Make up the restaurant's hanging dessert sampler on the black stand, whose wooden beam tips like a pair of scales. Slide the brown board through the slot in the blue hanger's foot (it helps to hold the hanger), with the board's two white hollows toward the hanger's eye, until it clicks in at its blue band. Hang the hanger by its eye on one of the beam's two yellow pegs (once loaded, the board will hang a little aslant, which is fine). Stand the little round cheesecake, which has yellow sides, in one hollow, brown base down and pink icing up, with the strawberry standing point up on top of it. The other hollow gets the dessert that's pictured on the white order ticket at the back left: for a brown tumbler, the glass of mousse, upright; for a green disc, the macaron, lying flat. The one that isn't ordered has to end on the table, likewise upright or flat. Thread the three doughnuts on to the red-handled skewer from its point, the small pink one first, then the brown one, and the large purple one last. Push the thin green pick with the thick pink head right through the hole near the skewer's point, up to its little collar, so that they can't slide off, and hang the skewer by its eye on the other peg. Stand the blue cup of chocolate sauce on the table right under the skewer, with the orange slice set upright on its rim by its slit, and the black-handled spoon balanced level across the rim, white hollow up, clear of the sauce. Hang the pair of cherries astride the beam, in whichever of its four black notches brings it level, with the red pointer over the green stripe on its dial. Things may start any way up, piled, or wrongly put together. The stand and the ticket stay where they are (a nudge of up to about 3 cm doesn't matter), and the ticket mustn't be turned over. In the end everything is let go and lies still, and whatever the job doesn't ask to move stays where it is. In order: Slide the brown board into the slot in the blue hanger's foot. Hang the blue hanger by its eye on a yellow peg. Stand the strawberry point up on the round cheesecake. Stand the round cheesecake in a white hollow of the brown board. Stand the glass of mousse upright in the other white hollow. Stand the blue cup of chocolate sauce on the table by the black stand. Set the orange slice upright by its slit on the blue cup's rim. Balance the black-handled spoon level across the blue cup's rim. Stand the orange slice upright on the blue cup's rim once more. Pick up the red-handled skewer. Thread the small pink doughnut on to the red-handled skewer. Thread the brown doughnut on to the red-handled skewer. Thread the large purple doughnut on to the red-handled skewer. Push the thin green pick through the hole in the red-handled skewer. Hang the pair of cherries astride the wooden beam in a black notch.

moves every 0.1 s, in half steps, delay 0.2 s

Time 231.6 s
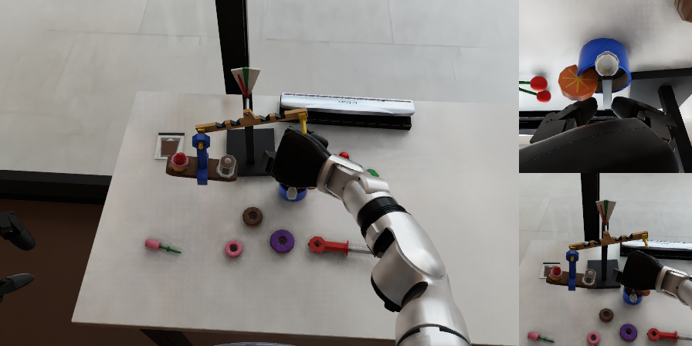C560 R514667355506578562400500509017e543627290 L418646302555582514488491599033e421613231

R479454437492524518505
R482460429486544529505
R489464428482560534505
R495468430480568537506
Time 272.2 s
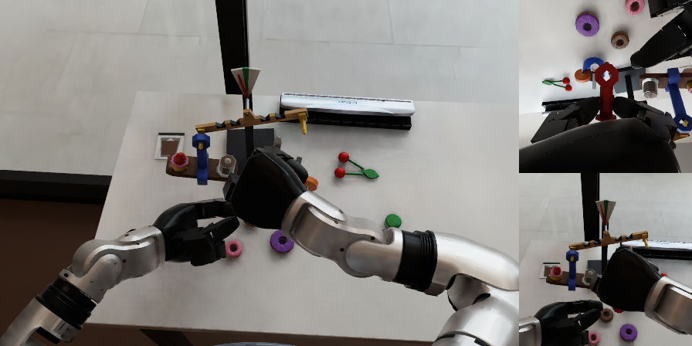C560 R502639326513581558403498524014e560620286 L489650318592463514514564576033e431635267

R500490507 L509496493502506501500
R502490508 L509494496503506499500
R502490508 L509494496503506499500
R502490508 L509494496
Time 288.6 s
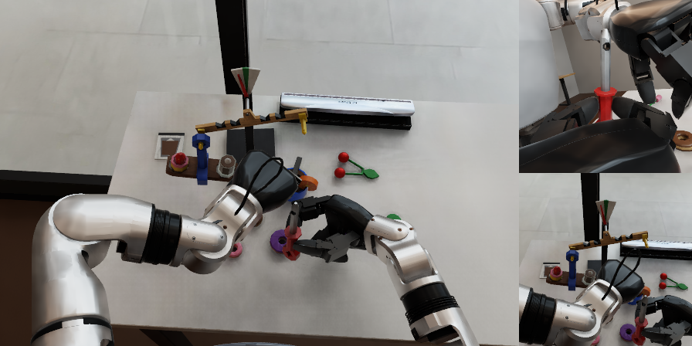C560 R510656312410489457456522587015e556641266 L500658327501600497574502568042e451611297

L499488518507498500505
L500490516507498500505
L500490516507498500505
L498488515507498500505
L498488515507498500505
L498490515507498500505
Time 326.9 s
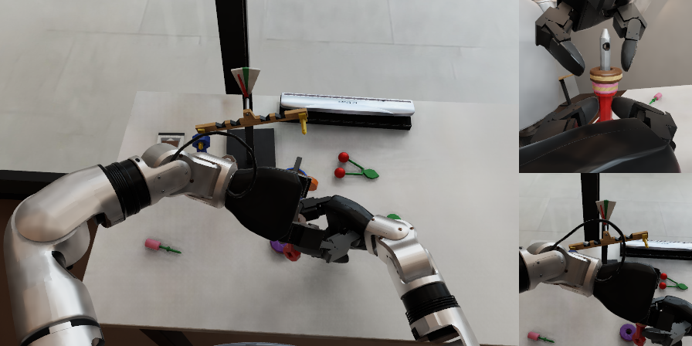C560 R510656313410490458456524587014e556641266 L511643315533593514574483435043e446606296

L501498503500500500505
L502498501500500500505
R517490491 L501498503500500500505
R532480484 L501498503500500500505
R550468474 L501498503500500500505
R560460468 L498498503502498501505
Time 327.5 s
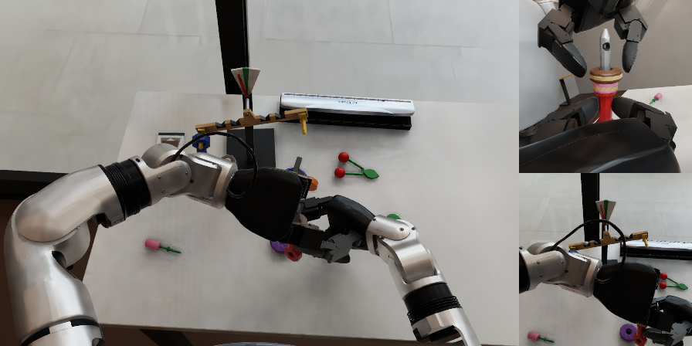C560 R511656312410490458456524587014e556641265 L511643314533593514574483435043e446606296

R549464476 L493502508502496504505
R547458475502496504490 L490506508501494505500
R555454470502496504490 L485512514502492508500
R546460474504496505490 L484516516503492511500
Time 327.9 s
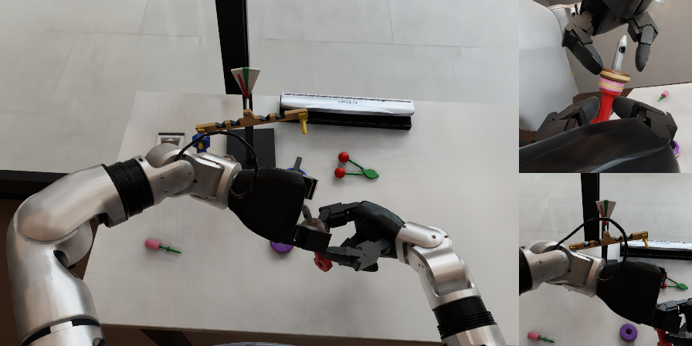C560 R520652308409491460459526587015e563638260 L513641312539592511570478432046e447606296

R533460475505494508490 L483516518503492511500
R532474484 L495502504
R500500500 L500500500500500500500
R500500500
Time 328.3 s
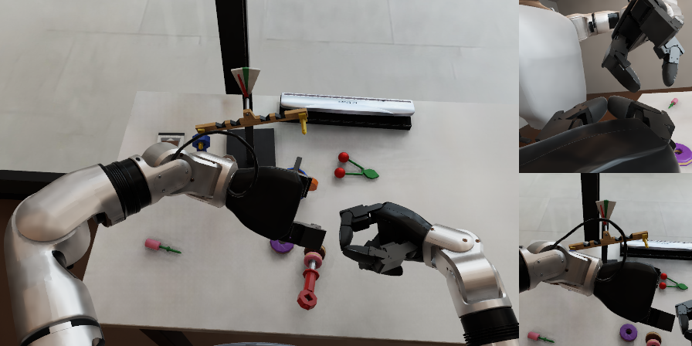C560 R526646304410489457456523586000e567635256 L511643315532594514574484435047e446606296

R498504499
R512506495
R505502499
R507504500
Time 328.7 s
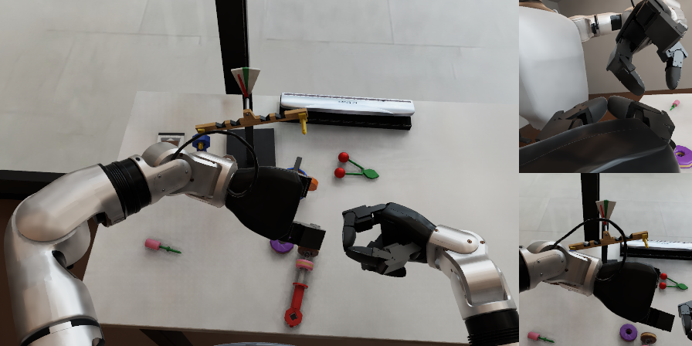C560 R527645303411489457455523586000e567635255 L510643315532594514575485435047e446606296

R507504500
R507504500
R507504500
R507504500
R505504499
R503502499
hold
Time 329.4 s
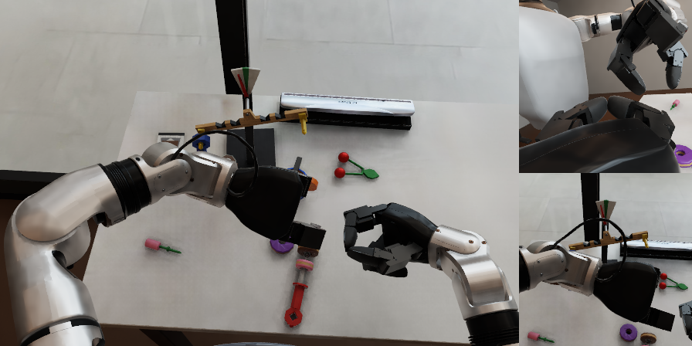C560 R528645303410489457455523587000e567635255 L510643315532594514574484435047e446606296

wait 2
L474500496490486497500
L449498496483470493500
L428494492477454489500
L428490488474450485500
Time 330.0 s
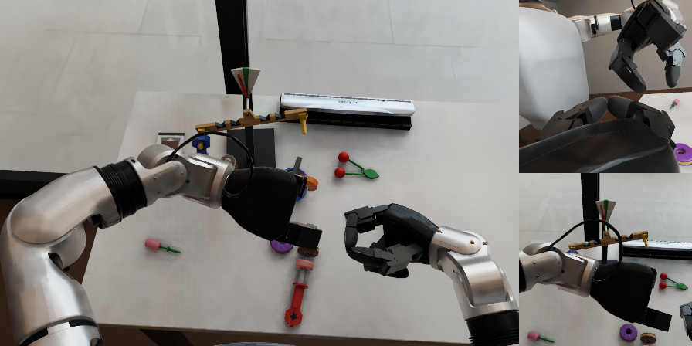C560 R528645303410489457456524587000e567635255 L509644315532594514575484436047e445606296

L425488486472448484500
L426488487472450484500
L425488489473448487500
L425490489473448487500
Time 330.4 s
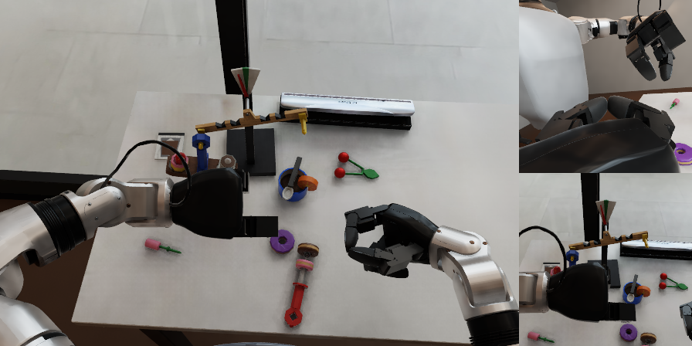C560 R528645303410489457456524587000e567635255 L492644314534593510591470471047e429606284

L423492489472448484500
L423494489472448484500
L429494491474452485500
L436494490476456486500
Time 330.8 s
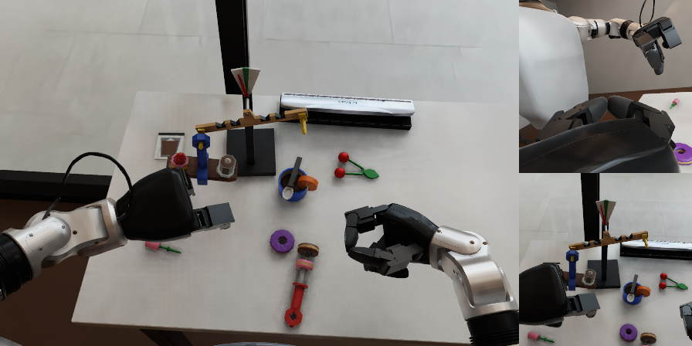C560 R528645303410489457456524587000e567635255 L477643312538592507592461507047e421603271

L462496494484474491500
L484500495491488495500
L500504496
L500504496
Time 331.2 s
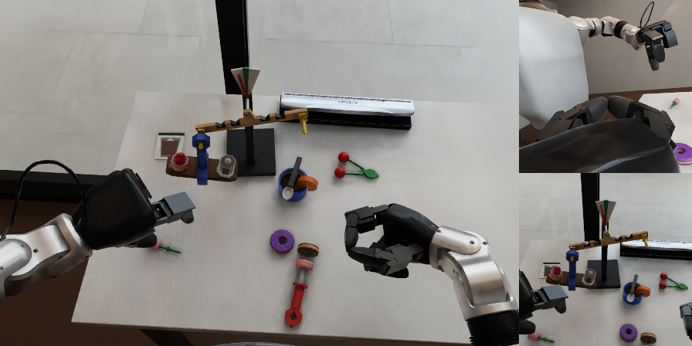C560 R528645303410489457456524587000e567635255 L467642311543590506585458531047e419598263

L498504496
L498506496
L498506496
L498506496
L498506496
L498506496
L498506496
L498506496
L498504496
L499504497
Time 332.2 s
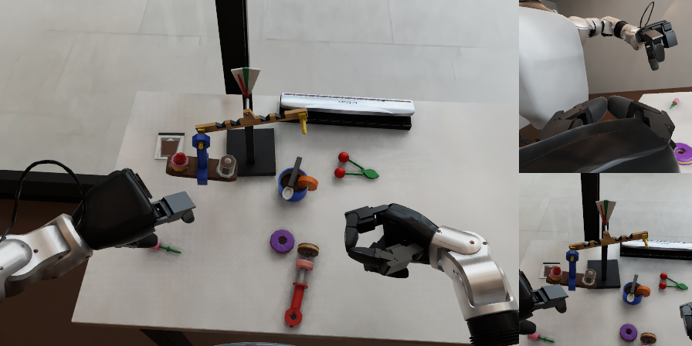C560 R528645303410489457456524587000e567634255 L467642311543590506585457532047e419598263

L498502499
hold
R523502497508506482514 L515510486498510508500
R544502496516514465507 L534520474498522515500
R566502495523522449510 L549528464498534522496
R572498496531526444508 L553528461499538525500
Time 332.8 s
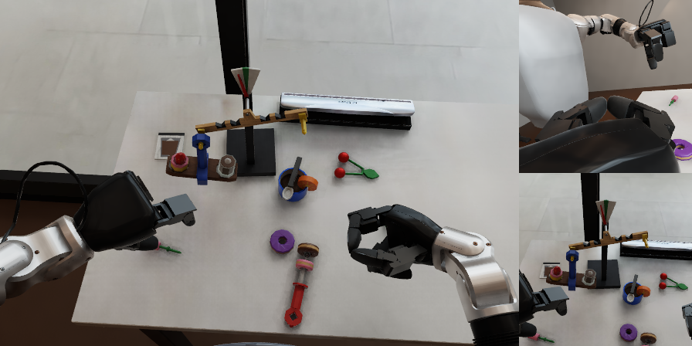C560 R529645303410491458457524587000e568634254 L467642311543590504585458532047e419598264

R575496498533528440512 L551528460500538528500
R576494501534528439511 L552530459500536528500
R578494502535528437515 L552530459500536528500
R581494501533528436513 L551530460498536527500
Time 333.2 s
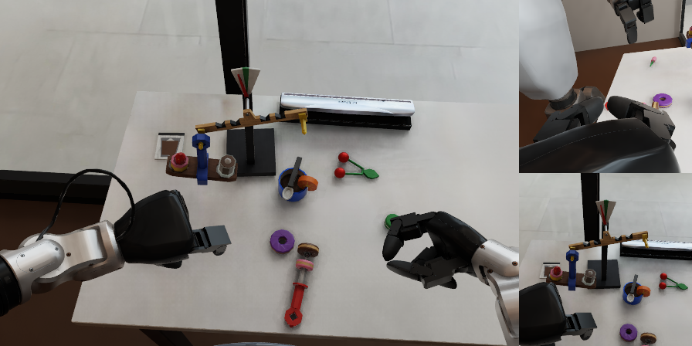C560 R543647300408531475482523596005e573626244 L478648303529596493595472512046e420602269

R583494500533528436516 L551530460498538527500
R583494500533528436513 L550532458498538527500
R576494501531526439515 L548530458499536525500
R570494499528524445512 L543528463499534525500
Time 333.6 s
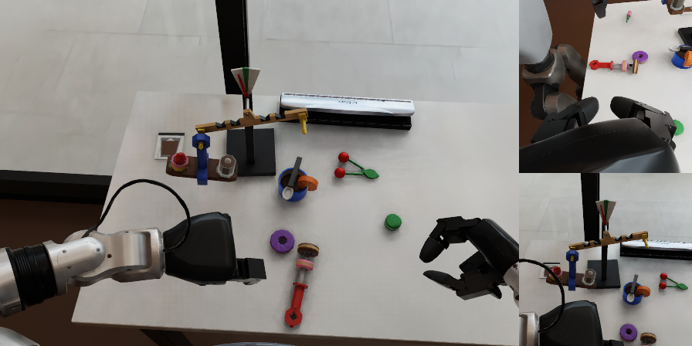C560 R557647299424565497504509600015e574621235 L487653297512598487599487491046e424608277

R546494501519514465510 L525518477500522516500
R524496503508506482508 L508510491501510510500
R511496502503502495507 L496504500
R507498500502502497506
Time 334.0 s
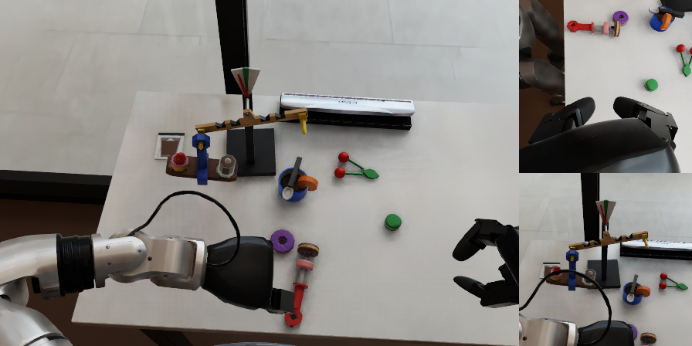C560 R566647299444582515516493598022e572620230 L494657291498599484597498474046e430612284

R505500499501502498505
R505502499499502497505
R505502499499502497505
R505502499499502497505
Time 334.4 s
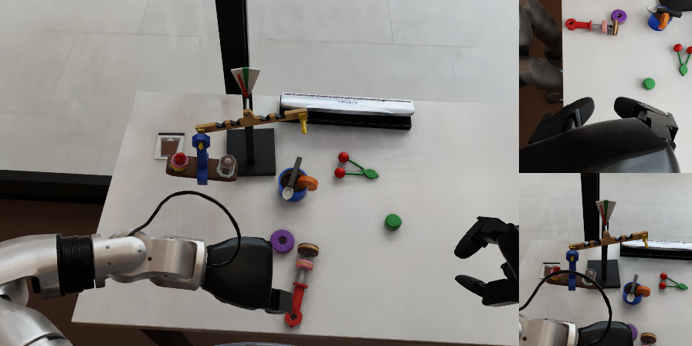C560 R567646299445582516516492598023e572620230 L494657291497599484597499474046e430612284

R505502499499502497505
R505502499498502499505
R505502499498502499505
R505502499498502499505
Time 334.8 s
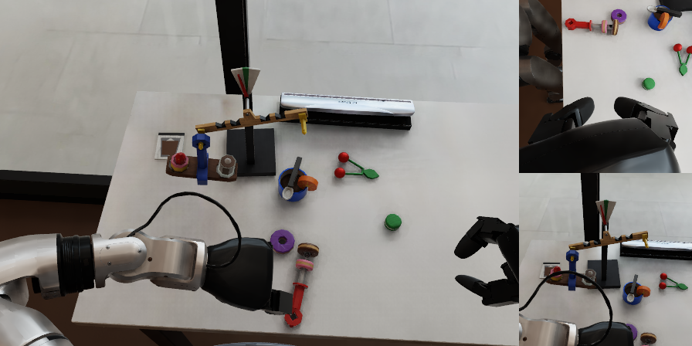C560 R567646299446582516516492598023e572620230 L494657291496599485596500473046e430612284

R505502499500502500505
R505502499500500500505
R505502499500500500505
R505502499498502499505
R504502498498502499505
R504500498498502499505
R503500499501502498505
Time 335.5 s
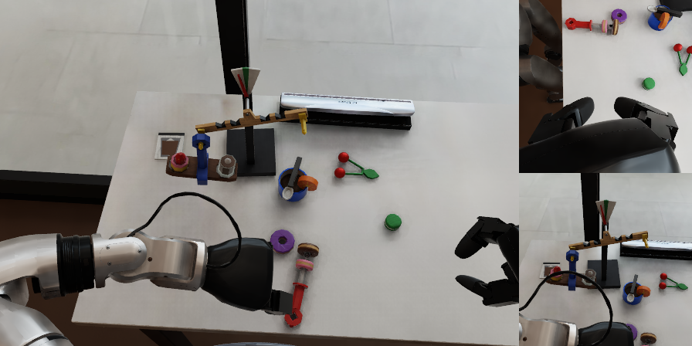C560 R567646299446582516516492598024e572620230 L494657291496599486596500473046e430612284

R505502499501502498505
R505502499501502498505
R505502499498502499505
R505502499498502499505
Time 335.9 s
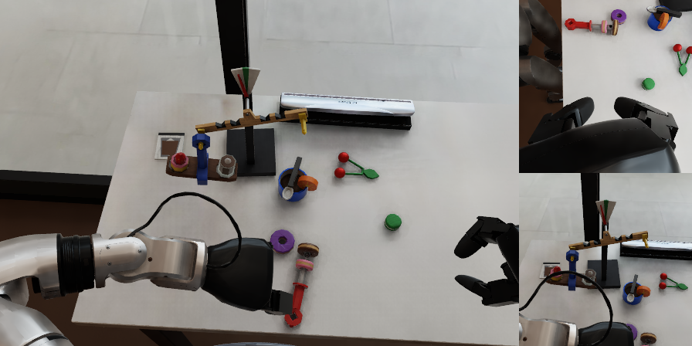C560 R566646299446582516516491598024e572620230 L494657291496599486596500473046e430612284

R506502497498502499505
R505502499
R505502499
R505502499 L526514499
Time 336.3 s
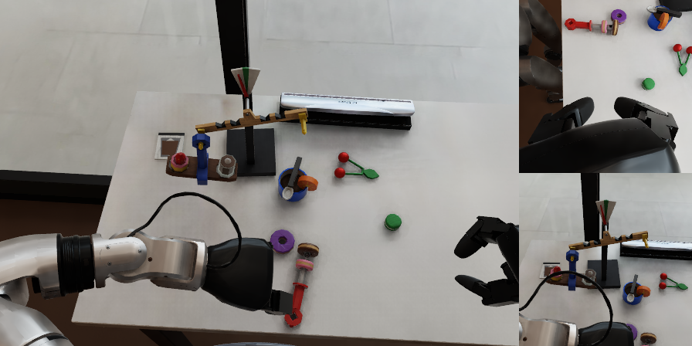C560 R566646299446582516516491598024e572620230 L494657291497599486596500473046e431613284

R505502499 L549526499
R505502499 L567538500
R505502499 L560542505501494503500
R505502499 L553538505
R504502498 L528526507
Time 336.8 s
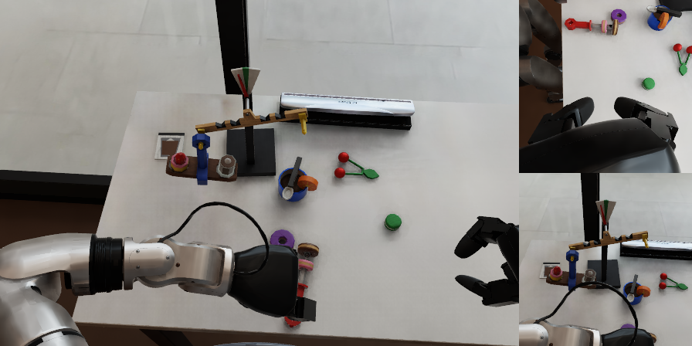C560 R567646299446582516516491598024e572620230 L504661289497599485596498471046e437618288

R504502498 L518526506
L514528504
R504502498 L518530501
R504502498 L511522502
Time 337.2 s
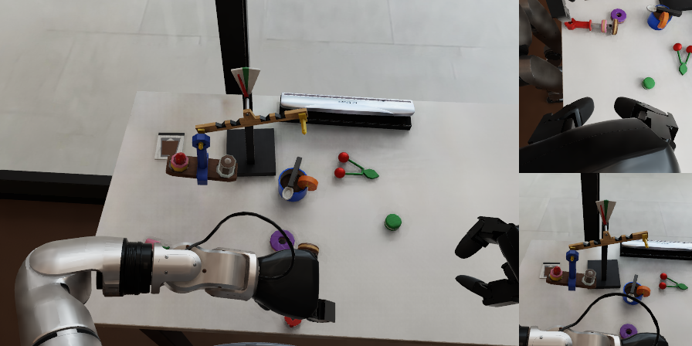C560 R567646299446582516516491598024e572620230 L510666290496599486596500473046e443623290

R504502498 L503520502
L500518500
L500520500
L500518500
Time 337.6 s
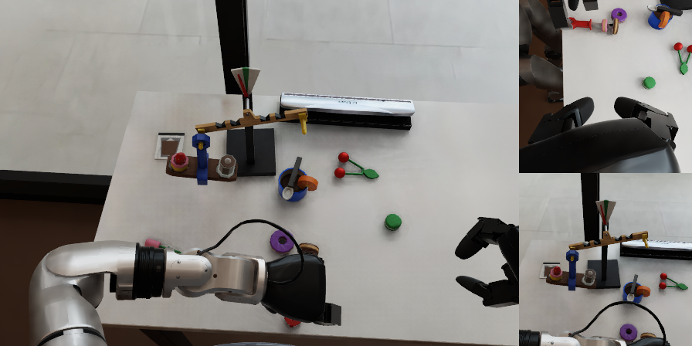C560 R567647299446583516516492598024e572620230 L511669290496599486596500473046e446626290

L501518498
L499516497
L499512497
L499506497
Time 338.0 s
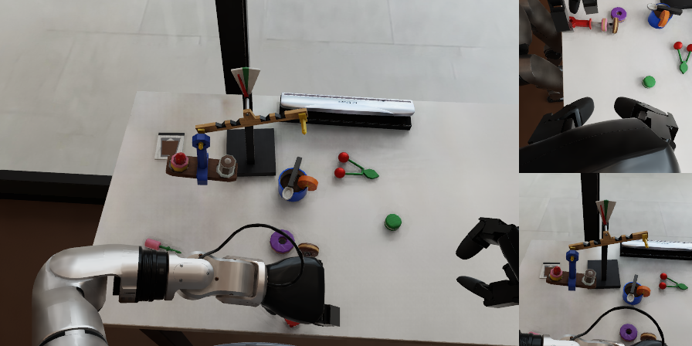C560 R567647299446583516516492598024e572620229 L511673290496599486597500474046e446627289

hold
hold
hold
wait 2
L501500498499500497460
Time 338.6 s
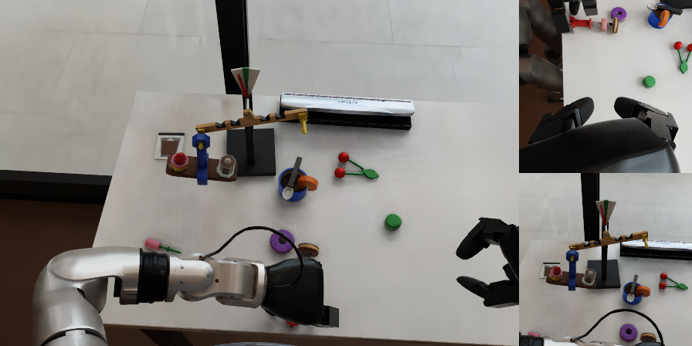C560 R567647299446583516516492598024e572620229 L511674290496599486597500474046e446628289

L500500500498500499460
L500500500500500500467
L499500502500500500479
L501500503500500500479
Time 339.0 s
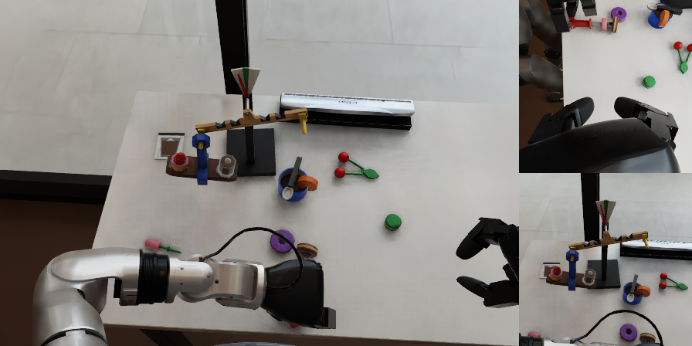C560 R567647299446583516516492598024e572620229 L511674289497599485596499474025e446628289

L501500503500500500479
hold
L501500510
L503500518
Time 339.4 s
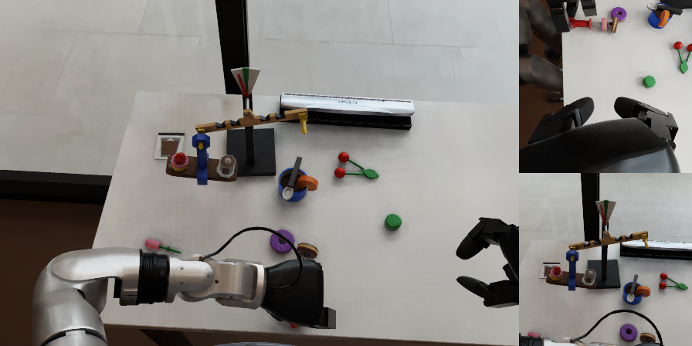C560 R567647299446583516516492598024e572620229 L511674289497599485596499473025e446628289

L504500525504498500490
L504498528507496500490
L503496527514496499490
L503494527518498497490
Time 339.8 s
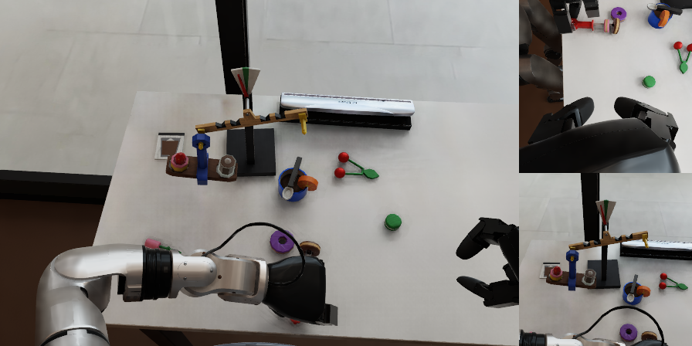C560 R567647299446583516516492598024e572620229 L512674291498599486596498472025e447628289

L503492527524498495490
L504490525525498494490
L506482525528498491490
L507476523531500490490
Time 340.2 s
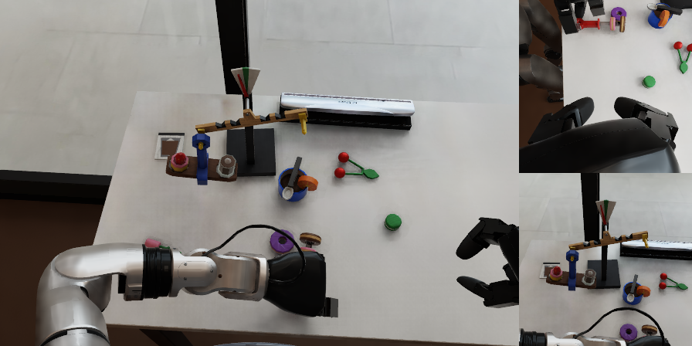C560 R567647299446583516516492598024e572620229 L513673295499600496596500473025e447627289

L506470525534500490490
L506468525534498490490
L507460527534498490490
L509452528537498489490
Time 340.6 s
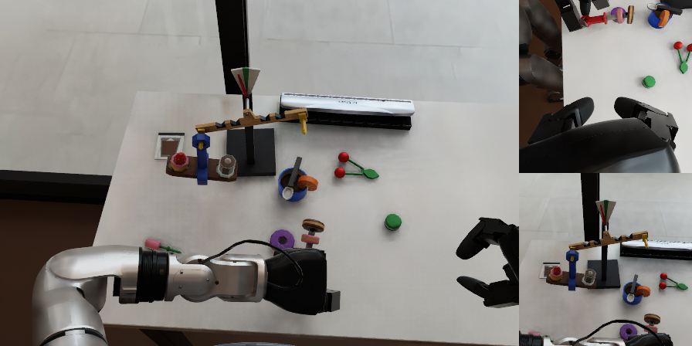C560 R567647299446583516516492598024e572620229 L514670298504599513596500473025e446627289

L508444530534498490490
L510436531534498490490
L506454522523498493490
L505474512512500495490
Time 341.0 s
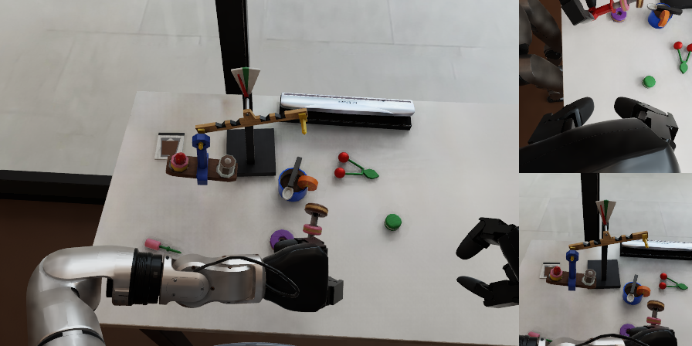C560 R567647299446583516516492598024e572620229 L515663302509595532596500473025e445626289

L502488508
L500490507
L501492505
L501492505
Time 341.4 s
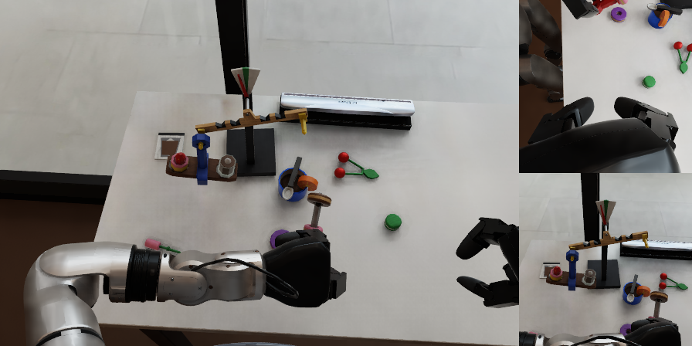C560 R567647299446583516516492598024e572620229 L515660304510592538596500473025e444625290

L501492505
L501492505
L501492505
L501492505
L502492504
L501494503
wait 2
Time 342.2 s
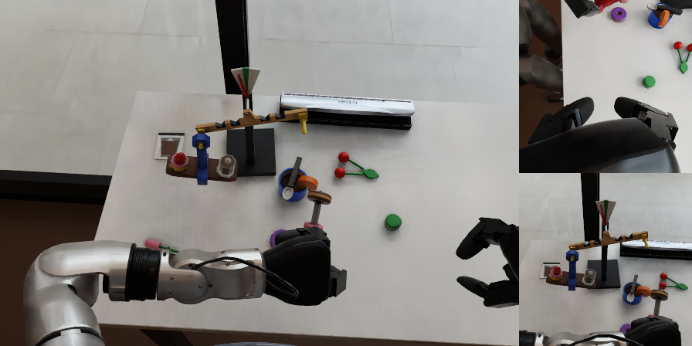C560 R567647299446583516516492598024e572620230 L515659304511592538596500473025e444625290

R479500513493494517505 L498492508506504494490
R456502523484488535505 L494488515512510488490
R431508534473482554506 L491486520515516486490
R421514535468478562506 L491486520517516487490
R415516534463476567507 L489488519517516487490
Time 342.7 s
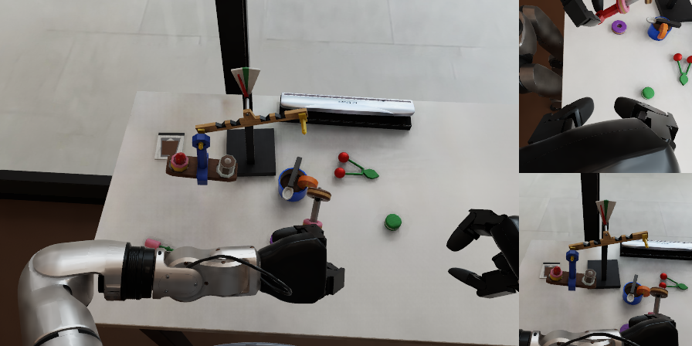C560 R563646302437577510512497599024e574621235 L515658305516590541595497469025e443624289

R415516531460476567507 L491486520518516485490
R415516531460474567507 L490486522517516487490
R414518533460474567507 L489488519515516486490
R415518534460474567507 L488488521515516486490
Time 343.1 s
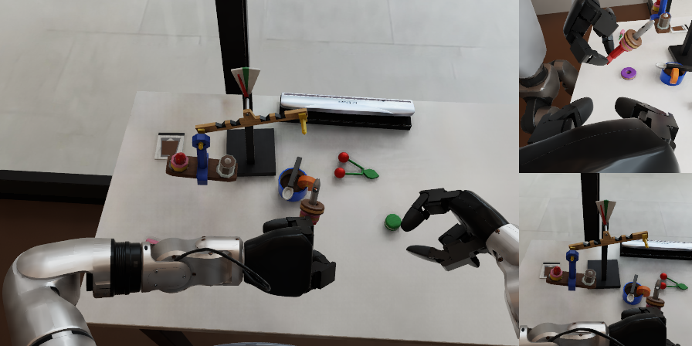C560 R548646310412547488495515599026e574626249 L513655308528584547591492459025e440622288

R415514534463474567507 L490486522517516487490
R416512536463474567507 L489486523517516487490
R416510536466474566507 L487486522517514487490
R427508534469476556507 L486486524518514485490
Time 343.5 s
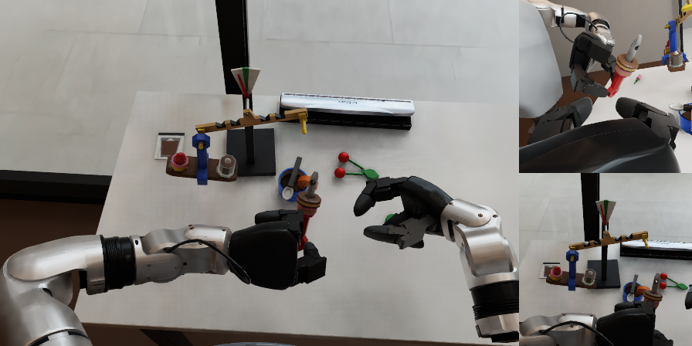C560 R535648316405510471475527593028e568632263 L512653311539577550586489450025e438621288

R437506528474480548506 L488484525516514484490
R465504516486486529506 L489492519511508490490
R483500506495492513505 L493496512505502496490
R495496501501496503505 L497498505
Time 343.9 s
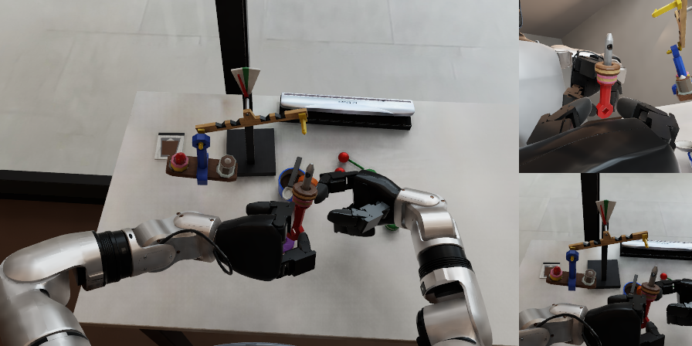C560 R521650323414467461452531582030e555635277 L510650314552568552579487440025e437621287

R492490502503496502505 L497500505
R492490502503496502505 L497500505
R492490502503496502505 L497500505
R492490502503496502505 L497500505
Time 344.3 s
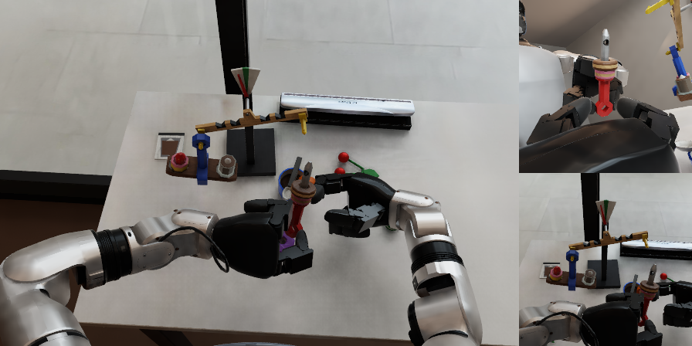C560 R521651323415464462450531581030e553635279 L510650314553567552578487438025e437621287

R492490502503496502505 L497500505
R492490502503496499505 L497500505
R492490502503496499505 L497500505
R492492502503496499505 L498500503
R495492501502498501505 L498500503
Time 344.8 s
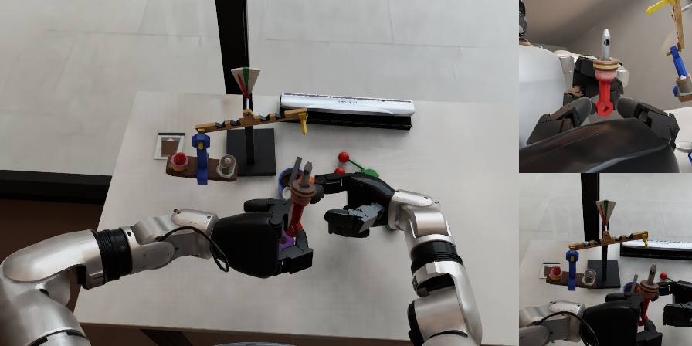C560 R520651323415464461450531581030e553635279 L509650315553567553578487438025e437621287

R496492502502498501505 L498500503
R496492502502498501505 L498500503
R496494502503498499505
R496494502503498499505
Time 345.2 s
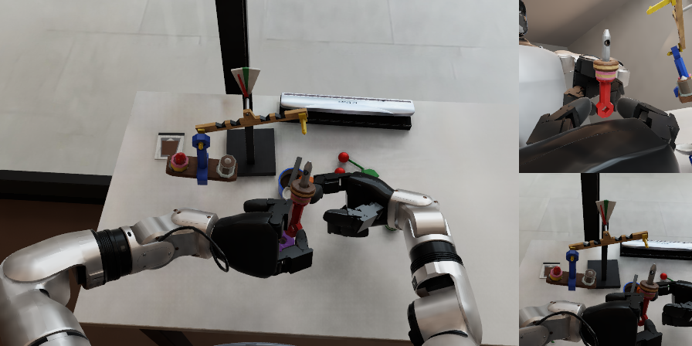C560 R520651323416464461449530581031e553635279 L509650315553567553578487438025e437621287

R496494502502498501505 L498500503
R496494502502498501505
R496494502503498499505
R495492501503496499505
R494492503
R496492502
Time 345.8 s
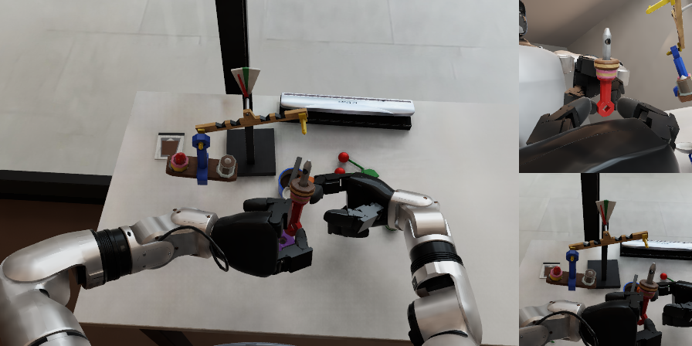C560 R520651323415464461450531581031e553635279 L509650315553566553578487439025e437621287

R496492502
R495492501
R495494501
R496494502
R496494502
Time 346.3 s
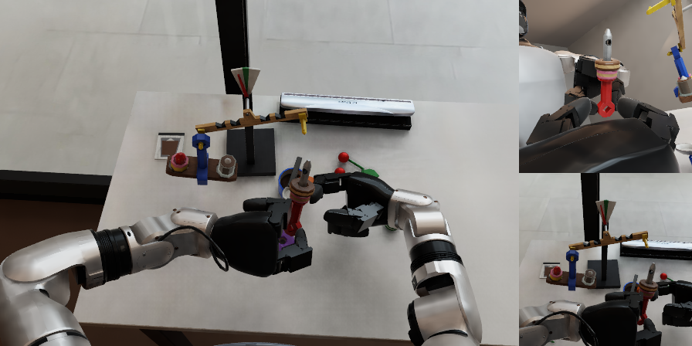C560 R520650323416463461449530581031e553635279 L509650315553566553578487439025e437621287

R496494502
R495494501
R495494501
R495492501
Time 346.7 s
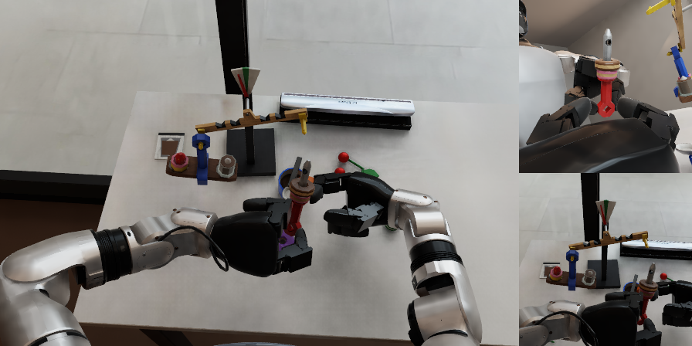C560 R520651323416463461449531581031e553635279 L509650315553566553578487439025e437621287

R496494502
R496494502
R496494502
R495494501
R495492501
R495494501
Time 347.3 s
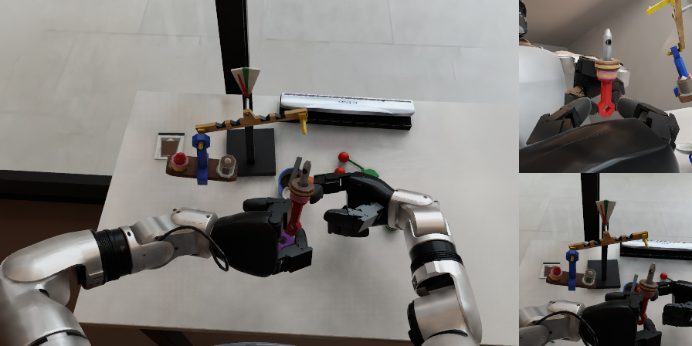C560 R520650323416463461449531581031e553635279 L509650315553566553578487439025e437621287

R496494502
R496496502
R496494502
R495494501
R495494501
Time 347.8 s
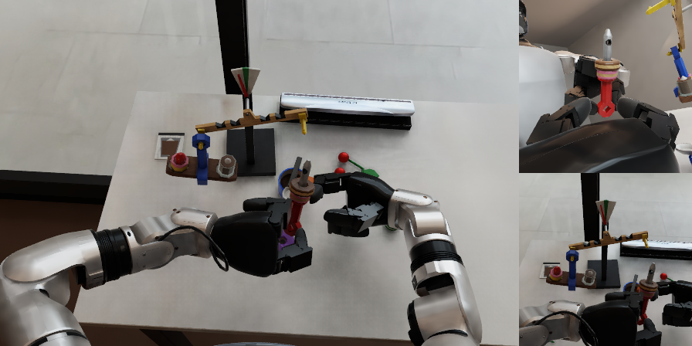C560 R520651323416463461449531581031e553635279 L509650315553566553578487439025e437621287

R495492501
R495494501
R496494502
R496494502
R496496502
R496494502
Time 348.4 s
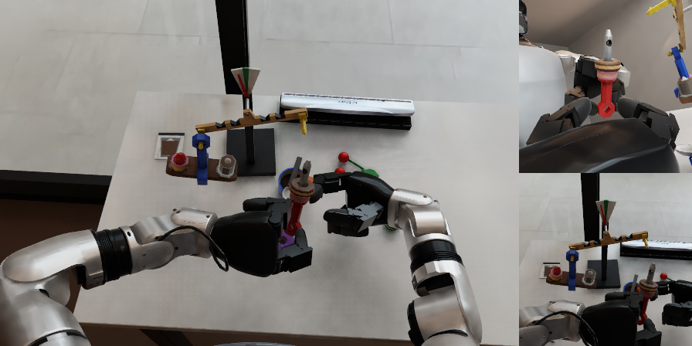C560 R520650323416464460449530581031e553635279 L509650315553566553578487439025e437621287

R496494502
R495494501
R495494501
R495494501
